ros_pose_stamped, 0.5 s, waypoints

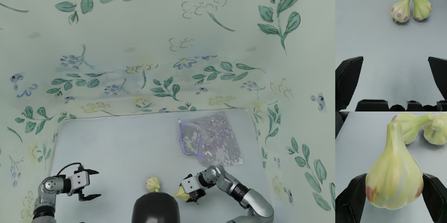R 178 -84 83, -26 63 -73, 94 34 -4, 58. L 213 250 156, 15 -74 -66, -98 -18 -2, 78. Camera 17 -23 1070, 48 -1 -88, -4 -100 -2
right_pose: {position: {x: 0.1784, y: -0.0844, z: 0.0827}, orientation: {x: -0.540, y: -0.757, z: -0.195, w: 0.313}}
right_gripper: {position: 0.0576}
left_pose: {position: {x: 0.2129, y: 0.2495, z: 0.1556}, orientation: {x: 0.696, y: -0.588, z: 0.323, w: 0.258}}
left_gripper: {position: 0.0780}

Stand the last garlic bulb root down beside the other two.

right_pose: {position: {x: 0.1796, y: -0.0632, z: 0.0746}, orientation: {x: -0.514, y: -0.729, z: -0.244, w: 0.380}}
right_gripper: {position: 0.0535}
left_pose: {position: {x: 0.2130, y: 0.2497, z: 0.1559}, orientation: {x: 0.696, y: -0.588, z: 0.323, w: 0.258}}
left_gripper: {position: 0.0787}
